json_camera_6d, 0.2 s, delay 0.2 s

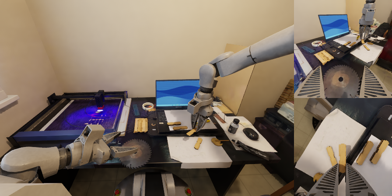R 281 174 681, 1 87 49, -56 -40 72, 19. L -92 199 545, 63 9 77, 71 34 -62, 119. Base. Camera 571, -2 -87 -49
{"right": {"position": [0.281, 0.174, 0.681], "rotation": [-0.827, 0.282, -0.486, -0.562, -0.401, 0.724], "gripper": 0.019}, "left": {"position": [-0.092, 0.199, 0.545], "rotation": [0.315, -0.937, -0.151, 0.710, 0.338, -0.618], "gripper": 0.119}, "base": [0.000, 0.000, 0.000]}

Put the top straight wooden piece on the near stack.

{"right": {"position": [0.252, 0.161, 0.705], "rotation": [-0.947, 0.172, -0.273, -0.322, -0.463, 0.826], "gripper": 0.012}, "left": {"position": [-0.092, 0.199, 0.545], "rotation": [0.316, -0.937, -0.149, 0.711, 0.338, -0.617], "gripper": 0.119}, "base": [0.000, 0.000, 0.000]}
